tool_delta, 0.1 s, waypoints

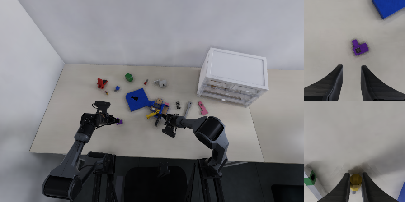R 137 976 353, 19 93 32, -86 0 50, 13. L -251 829 316, 5 92 38, 99 1 -15, 21. Camera 992, -1 89 46, 100 1 0

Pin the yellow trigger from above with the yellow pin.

R493500481500501500487 L500500501500500500499
